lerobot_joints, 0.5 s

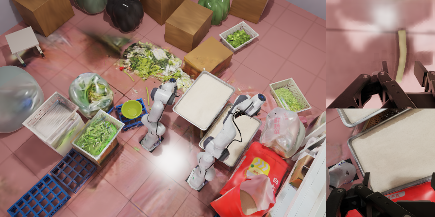R joints -30 -6 23 -71 14 59 111, 428 -278 623, -10 19 -98, 91 -37 -17, 88. L joints 0 16 16 -138 -11 153 112, 476 450 44, 0 -1 -100, 100 6 0, 44. Camera -732 -401 2611, 36 29 -89, 64 -77 1
{"right_j1.pos": -30.0, "right_j2.pos": -5.7, "right_j3.pos": 22.7, "right_j4.pos": -70.5, "right_j5.pos": 14.1, "right_j6.pos": 59.0, "right_j7.pos": 110.9, "right_grip.pos": 100, "left_j1.pos": 0.4, "left_j2.pos": 16.1, "left_j3.pos": 15.9, "left_j4.pos": -137.9, "left_j5.pos": -11.3, "left_j6.pos": 153.3, "left_j7.pos": 111.5, "left_grip.pos": 50}

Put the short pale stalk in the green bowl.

{"right_j1.pos": -30.0, "right_j2.pos": -5.7, "right_j3.pos": 22.7, "right_j4.pos": -70.5, "right_j5.pos": 14.1, "right_j6.pos": 59.0, "right_j7.pos": 110.9, "right_grip.pos": 100, "left_j1.pos": 2.2, "left_j2.pos": 21.3, "left_j3.pos": 13.8, "left_j4.pos": -135.7, "left_j5.pos": -13.4, "left_j6.pos": 155.9, "left_j7.pos": 113.5, "left_grip.pos": 50}
